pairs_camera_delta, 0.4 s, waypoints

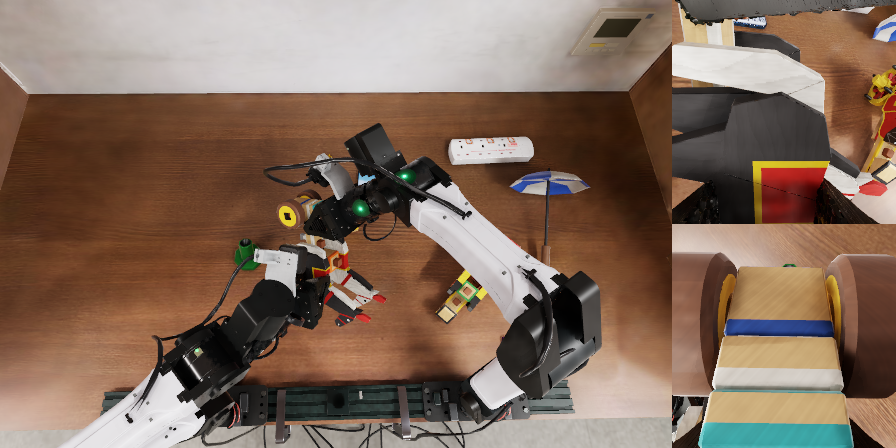R -37 2 724, -70 30 65, 54 -37 76, 31. L -36 96 701, 50 -37 78, 86 11 -50, 42. Camera 860, 1 -39 -92

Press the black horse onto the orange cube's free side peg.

R: position x=-7 y=+4 z=+0 rotation rx=+0.3 ry=+0.7 rz=+0.2 grip=-31 | L: position x=-7 y=+3 z=+6 rotation rx=-1.4 ry=-1.7 rz=-0.6 grip=-42
